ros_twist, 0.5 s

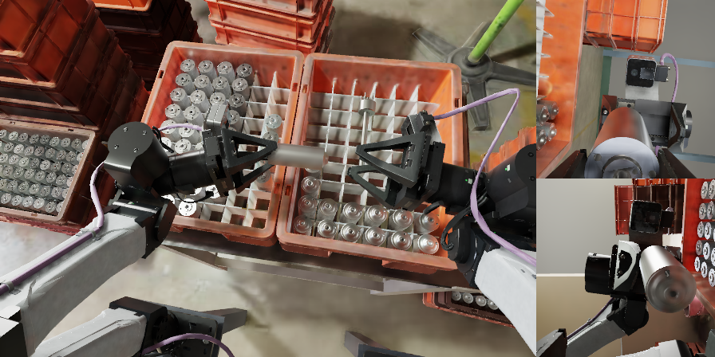R 285 -71 241, 15 99 0, -1 0 -100, 68. L 293 63 217, 38 -92 -6, 12 -2 99, 33. Camera 94 -15 666, 33 15 -93, 17 -98 -10

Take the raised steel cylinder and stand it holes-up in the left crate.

right_twist: {linear: {x: 0.010, y: 0.019, z: 0.001}, angular: {x: -0.15, y: 0.62, z: -0.32}}
right_gripper: {position: 0.039}
left_twist: {linear: {x: -0.026, y: 0.031, z: 0.000}, angular: {x: 0.59, y: -0.50, z: 0.06}}
left_gripper: {position: 0.018}
